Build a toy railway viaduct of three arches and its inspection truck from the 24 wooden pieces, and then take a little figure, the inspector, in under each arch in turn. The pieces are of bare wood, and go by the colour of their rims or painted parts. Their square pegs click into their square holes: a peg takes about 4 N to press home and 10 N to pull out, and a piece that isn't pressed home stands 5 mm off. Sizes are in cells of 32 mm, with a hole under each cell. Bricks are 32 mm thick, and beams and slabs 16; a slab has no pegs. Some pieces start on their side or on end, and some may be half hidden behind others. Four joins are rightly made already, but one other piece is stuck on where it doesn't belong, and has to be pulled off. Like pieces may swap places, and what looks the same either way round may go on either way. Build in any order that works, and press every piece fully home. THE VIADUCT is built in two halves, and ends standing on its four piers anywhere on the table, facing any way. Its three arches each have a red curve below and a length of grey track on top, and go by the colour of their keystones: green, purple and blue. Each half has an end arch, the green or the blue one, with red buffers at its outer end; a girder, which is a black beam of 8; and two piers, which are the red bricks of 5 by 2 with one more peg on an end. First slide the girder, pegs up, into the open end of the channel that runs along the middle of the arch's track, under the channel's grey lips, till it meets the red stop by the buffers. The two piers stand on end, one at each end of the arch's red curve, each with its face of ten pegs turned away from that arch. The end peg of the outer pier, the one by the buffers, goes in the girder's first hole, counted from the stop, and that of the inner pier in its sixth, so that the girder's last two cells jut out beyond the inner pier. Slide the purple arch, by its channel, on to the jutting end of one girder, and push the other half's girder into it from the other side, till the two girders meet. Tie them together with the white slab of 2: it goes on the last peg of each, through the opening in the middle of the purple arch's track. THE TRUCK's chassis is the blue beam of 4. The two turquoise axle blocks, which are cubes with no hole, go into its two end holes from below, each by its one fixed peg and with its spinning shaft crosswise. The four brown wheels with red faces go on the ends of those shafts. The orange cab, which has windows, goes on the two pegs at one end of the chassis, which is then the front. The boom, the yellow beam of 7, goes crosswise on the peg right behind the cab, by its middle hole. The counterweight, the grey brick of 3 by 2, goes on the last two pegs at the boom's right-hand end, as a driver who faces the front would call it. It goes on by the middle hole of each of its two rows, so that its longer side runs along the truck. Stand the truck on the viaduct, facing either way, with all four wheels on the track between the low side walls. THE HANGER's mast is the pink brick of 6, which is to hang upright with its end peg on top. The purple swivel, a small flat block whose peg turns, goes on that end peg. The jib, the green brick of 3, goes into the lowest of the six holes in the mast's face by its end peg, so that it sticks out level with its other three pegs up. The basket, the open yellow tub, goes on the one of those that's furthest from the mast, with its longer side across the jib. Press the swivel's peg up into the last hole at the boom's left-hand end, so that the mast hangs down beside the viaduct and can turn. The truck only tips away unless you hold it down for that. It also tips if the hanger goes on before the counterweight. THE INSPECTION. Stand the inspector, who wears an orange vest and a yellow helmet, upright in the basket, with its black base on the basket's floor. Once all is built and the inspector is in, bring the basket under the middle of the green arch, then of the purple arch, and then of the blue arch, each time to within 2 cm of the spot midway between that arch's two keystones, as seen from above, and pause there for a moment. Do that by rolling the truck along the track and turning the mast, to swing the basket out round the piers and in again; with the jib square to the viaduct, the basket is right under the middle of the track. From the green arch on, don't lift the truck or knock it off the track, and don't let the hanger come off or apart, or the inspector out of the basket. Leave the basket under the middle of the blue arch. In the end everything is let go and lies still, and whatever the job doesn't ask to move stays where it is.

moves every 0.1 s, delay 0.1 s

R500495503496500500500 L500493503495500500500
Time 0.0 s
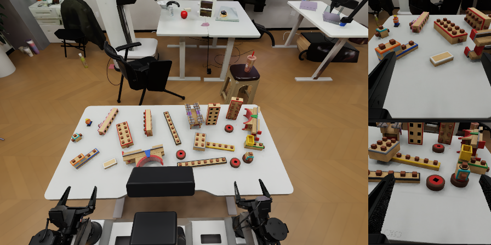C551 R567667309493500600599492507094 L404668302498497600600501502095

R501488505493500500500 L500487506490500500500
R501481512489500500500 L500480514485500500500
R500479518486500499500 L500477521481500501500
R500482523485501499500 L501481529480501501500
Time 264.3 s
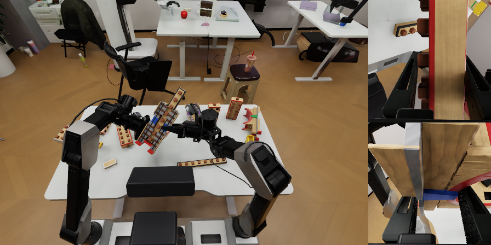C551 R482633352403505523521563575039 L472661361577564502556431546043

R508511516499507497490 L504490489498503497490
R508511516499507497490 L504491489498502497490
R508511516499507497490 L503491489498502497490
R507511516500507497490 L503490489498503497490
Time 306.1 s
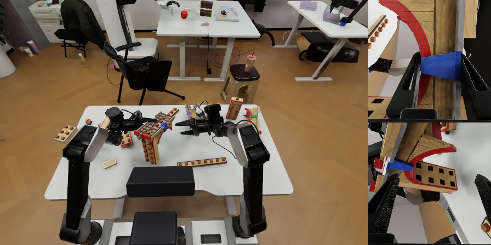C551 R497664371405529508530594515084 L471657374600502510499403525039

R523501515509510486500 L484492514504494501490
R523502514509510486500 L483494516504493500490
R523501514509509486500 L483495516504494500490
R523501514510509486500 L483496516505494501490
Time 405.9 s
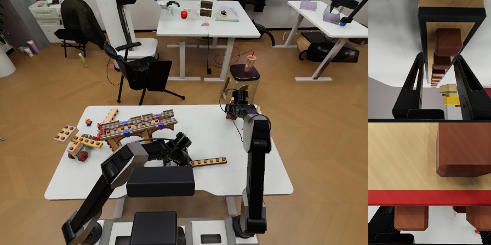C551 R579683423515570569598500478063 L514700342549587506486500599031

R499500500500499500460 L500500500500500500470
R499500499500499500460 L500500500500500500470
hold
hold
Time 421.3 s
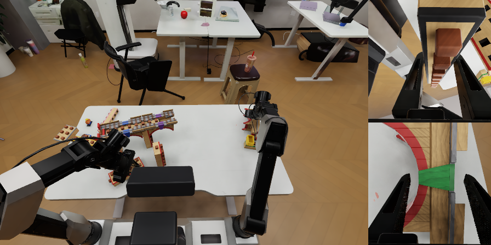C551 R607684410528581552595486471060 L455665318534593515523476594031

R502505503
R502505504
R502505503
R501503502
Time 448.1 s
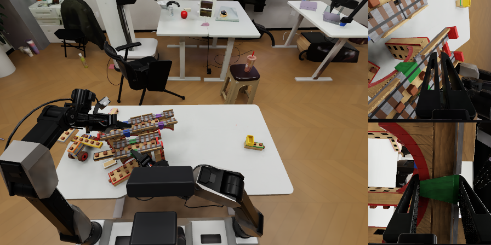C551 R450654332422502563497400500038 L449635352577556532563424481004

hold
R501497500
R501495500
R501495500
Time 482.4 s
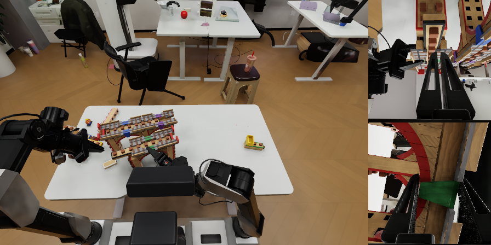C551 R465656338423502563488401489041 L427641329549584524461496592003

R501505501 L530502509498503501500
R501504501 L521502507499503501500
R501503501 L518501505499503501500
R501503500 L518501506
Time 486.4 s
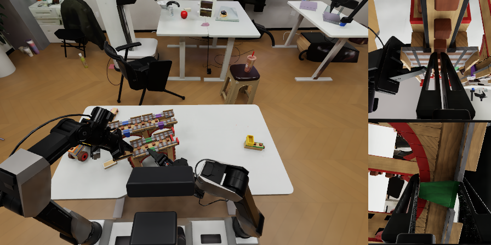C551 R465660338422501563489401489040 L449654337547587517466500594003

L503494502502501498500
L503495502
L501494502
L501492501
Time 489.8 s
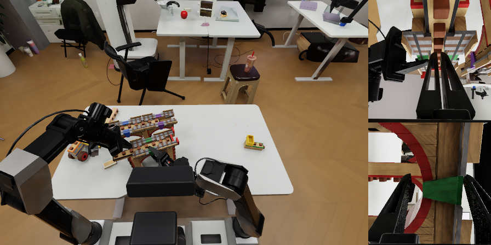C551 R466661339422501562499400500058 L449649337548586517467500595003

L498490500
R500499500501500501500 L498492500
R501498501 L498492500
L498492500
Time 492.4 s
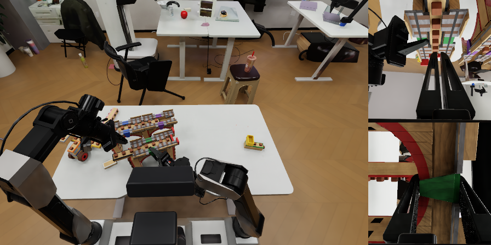C551 R466660339422500562500400500038 L447640337548586518467499594003

R504481502 L499488506508500495500
R515478505 L498488506508500495500
R524476508503500502490 L498488506508500495500
R534474509504501503490 L498489507509500495500
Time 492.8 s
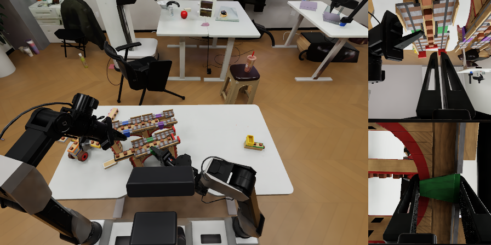C551 R469659340421505561496400504038 L447635339553581526467492594003

R538472507504502504490 L499488508510501495500
R539472501505502504490 L501494511510503498500
R539471495505502505490 L503499514511505500500
R530471494506501506490 L504502512509505501500
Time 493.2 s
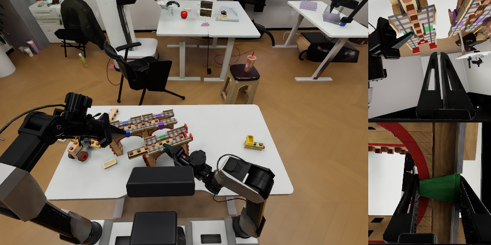C551 R483658342422509562494400506038 L447632342557574535469480593003

R530471493506501506490 L505504512508505502500
R533472491506500506490 L506504514510507503500
R531472492507501506490 L506505513508506503500
R532471496507502507490 L506506513508505503500
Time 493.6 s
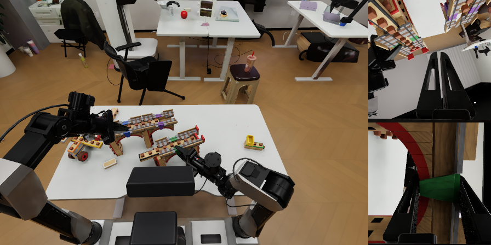C551 R495657339422510562493400507038 L449632347558571540478467592003

R534470497508501507490 L507505514510507503500
R531470499508502506490 L507505512508506502500
R530467507509502506490 L507506513507505502500
R530464513509501507490 L507506514509507503500
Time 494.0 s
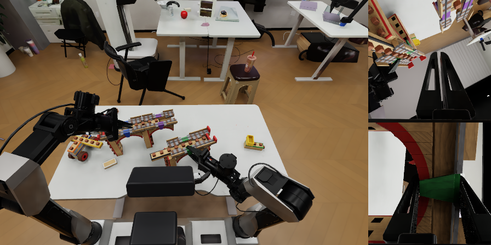C551 R508655339421508561496400507038 L451634352559568544488454588003

R528465515510503506490 L506506513508506503500
R527464519510504505490 L506506513508505503500
R526463521510502505490 L507505514510507503500
R524464521511502504490 L507505512508506503500
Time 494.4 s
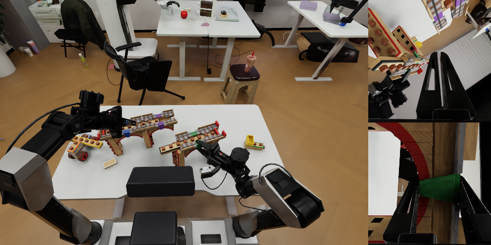C551 R517651344422505562499400507038 L453635357560565546497444583003

R525465523511503503490 L507506512508505503500
R525468525509502502490 L508505514510507503500
R523470523509503502490 L506505512508506502500
R520473527509503501490 L506506513507505502500
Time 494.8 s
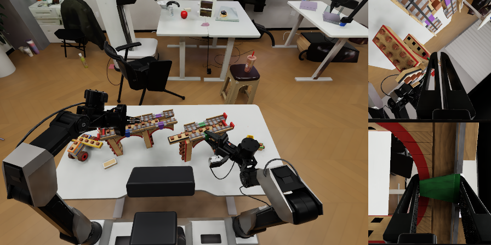C551 R526646353423502564501400505038 L455636362561562549507434575003

R517477530508501500490 L507506514509507503500
R515479528508501500490 L507505512508506503500
R513483530508502500490 L507505512508506502500
R509487532508501499490 L507504513510507503500
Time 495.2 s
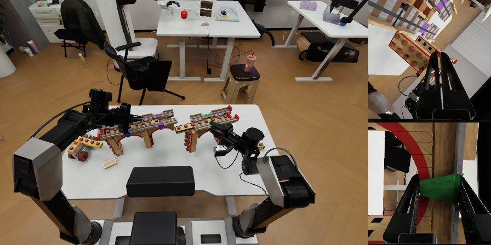C551 R531645364424502565502400505038 L458638367562559551516427566003

R507488530507501499490 L506505512508505502500
R506490529507501499490 L507506513508505502500
R506492531508500499490 L508505513510507503500
R505492528508500498490 L507505512508506503500
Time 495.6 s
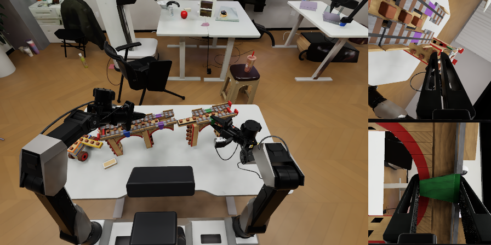C551 R533649376425503566502400507038 L460639372564555553524420554003

R505495528508501498490 L507505512508506503500
R504495527508500499490 L508504513509507502500
R504495526508500499490 L507503512508506502500
R502494521508500498490 L506504511508505502500
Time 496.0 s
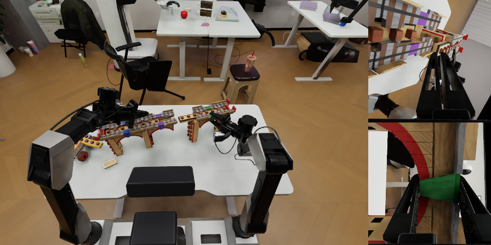C551 R535656387425505566501400509038 L462642376566552553532416543003

R500490516509500498490 L505503510508505502500
R499490513508500499490 L505503509506504501500
R498492511507500499490 L504503508504503501500
R498493510506500499490 L503502506504503501500
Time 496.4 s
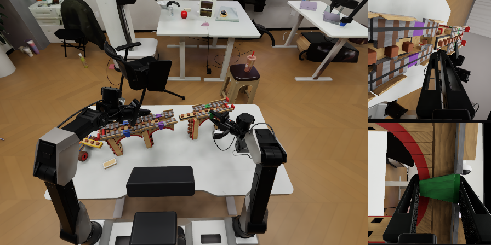C551 R535659392425504566499400505038 L464643380568550554537413533003

R499492507505501500490 L502500504503502501500
R497493503504501500490 L502501505503502501500
R494494501503500500490 L503501506504503501500
R492496499 L503503506504503501500
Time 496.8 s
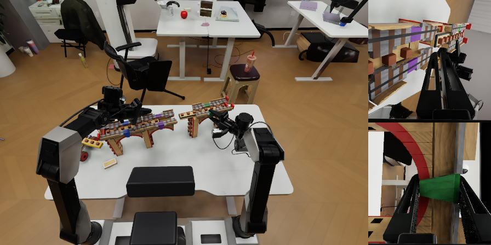C551 R535659394426503567499400503038 L465643381569548554540413528003

R490496498503499499490 L503502507505503501500
R490496498503499499490 L502501505504502501500
R492496499 L501501503
R494495499 L501500502
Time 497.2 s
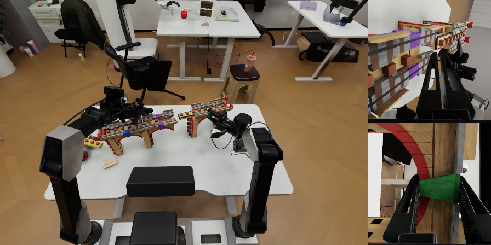C551 R533659394426502567500400503038 L466644383570547554542412523003

R495495499
R495495499
R495495499
R495495499
R496496499
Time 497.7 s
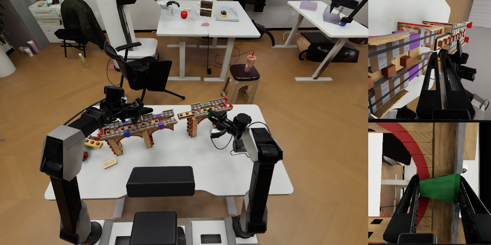C551 R533659394426502567499400502038 L466644383570547554542412522003

R497497499
R498498500
hold
hold
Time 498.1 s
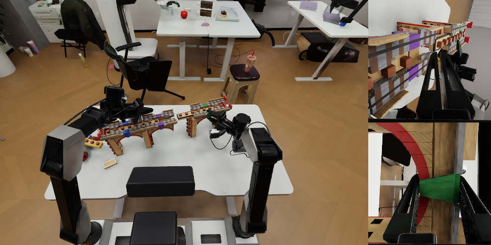C551 R532659394425502567499400501038 L466644383570547554542412522003

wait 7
R499495499502500501490
R496492499503500501490
R497491499503500501490
R500492499
R503492500503501500490
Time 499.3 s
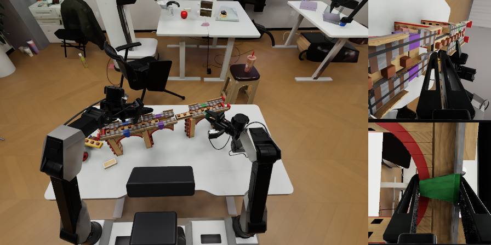C551 R530659393425501566499400501038 L466644383570547554542412522003

R503492500503501500490
R503491500
R503491500
R503492500
R502493500
R501495500
R501497500
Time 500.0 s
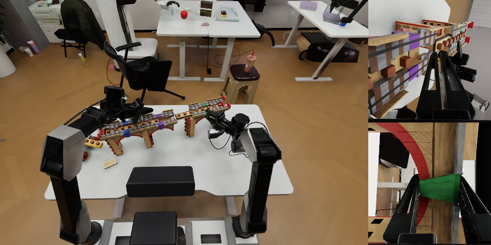C551 R530658393425500566499400500038 L466644383570547554542412522003

hold
hold
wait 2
R500502501
R499504501499501500490
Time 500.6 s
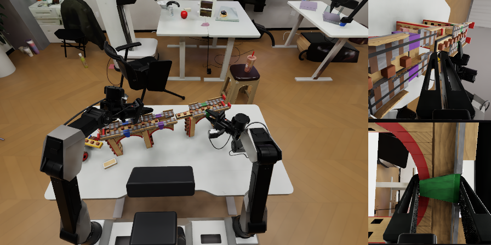C551 R530657393425500566499400499038 L466644383570547554542412522003

R499505501
R499507501
R496506500
R493504499
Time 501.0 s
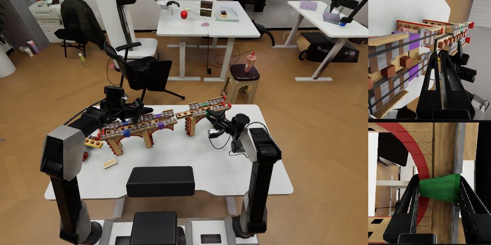C551 R530658394426500567499400499038 L466644383570547554542412522003

R491502497
R490502497
R491501497
R491500497
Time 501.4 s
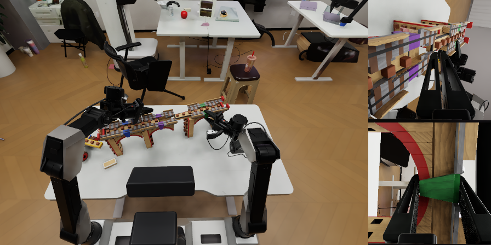C551 R528659393426500567499400500038 L466644383570547554542412522003

R491501497
R489501496
R490502497500499501490
R493504498
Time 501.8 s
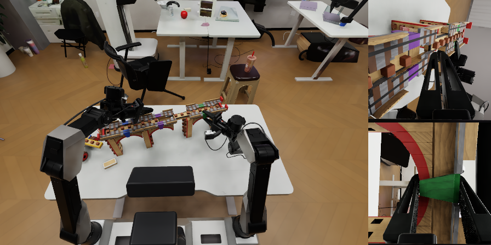C551 R526659392426500568499400500038 L466644383570547554542412522003

R496503499
R497503499
R498501499
R498502499
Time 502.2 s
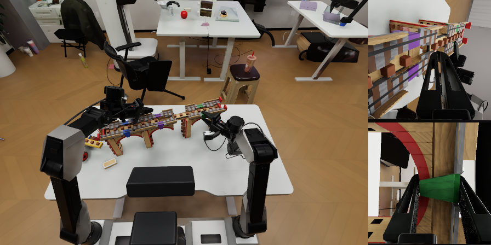C551 R525659392426500567500400499038 L466644383570547554542412522003

R498502500
R498501500
R498501500
R498502500
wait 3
R500501500499500501521
R500501500499500501521
R500501500500500500518
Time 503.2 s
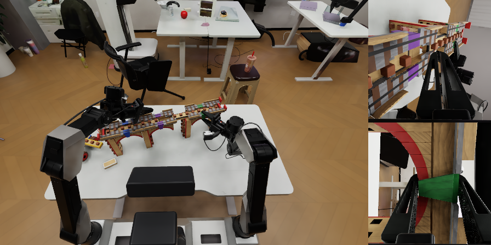C551 R525658392426498568501400498048 L466644383570547554542412522003

R500508500497500499500
R500509500497500500500
R501508500497500500500
R502508500
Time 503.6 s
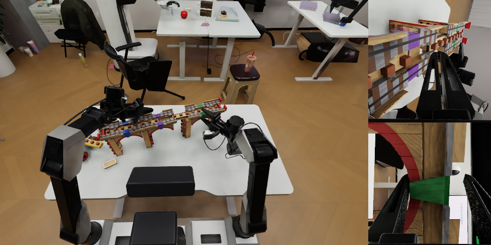C551 R524657392426497567501400497058 L466644383570547554542412522003

R508505495
R513504490
R522503483499502499500
R527502479
R527511478495502499460
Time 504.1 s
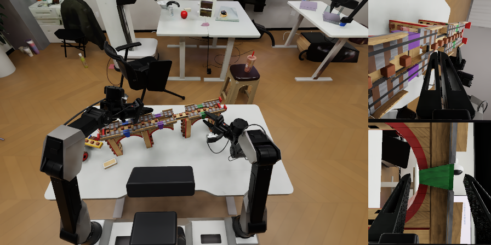C551 R529659387426499567501400499058 L466644383570547554542412522003

R526521480490503498460
R522522482489502498463
R522523484487502500482
R524525485485502501495
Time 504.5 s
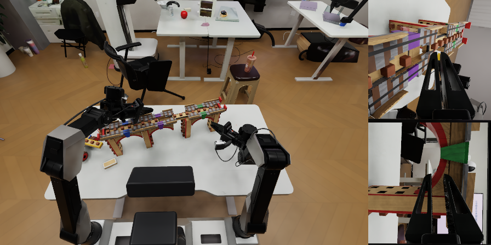C551 R539666380427509568498401511010 L466644383570547554542412522003

R519520490488502500500
R520511507488502503500
R522505521486502506500
R520501521491503504500
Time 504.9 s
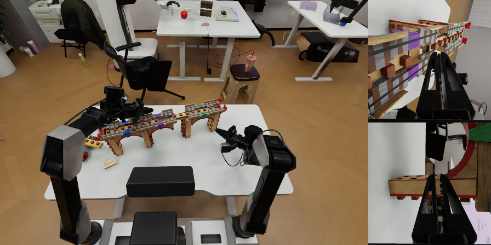C551 R546673379427520566501405530006 L466644383570547554542412522003

R519500522493503503500
R521502526491502505500
R525502531490503505500
R519506530491504504500
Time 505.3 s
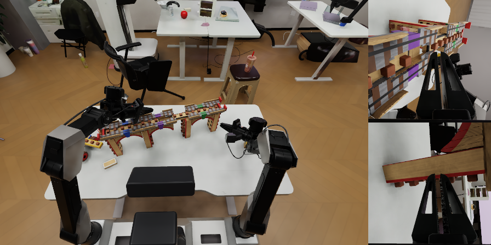C551 R553674389428525565507410543006 L466644383570547554542412522003

R512507527493503502500
R507509522494502501500
R506507518496502501500
R505506514497502501500
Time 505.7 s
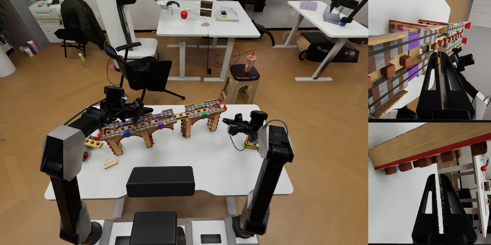C551 R557676398430529565511415551006 L466644383570547554542412522003

R504505511497502500500
R502503507
R499503505498500501500
R497504505
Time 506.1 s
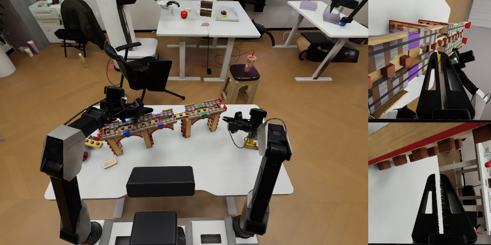C551 R558678402431531565512416553006 L466644383570547554542412522003

R496505505497501500500
R495505505
R495504506498500500500
R497504504
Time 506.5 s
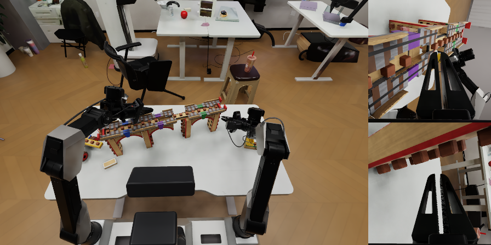C551 R556679404431533564512418555006 L466644383570547554542412522003

R499502502
hold
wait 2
R497502500
R494503499499501501500
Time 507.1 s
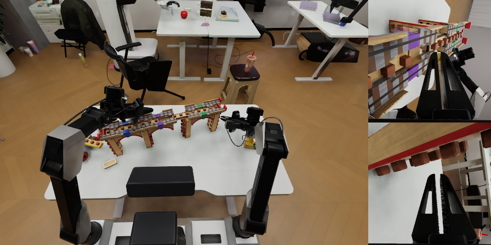C551 R556680404431533564512418556006 L466644383570547554542412522003

R489503498
R487504497
R486502497
R487501497
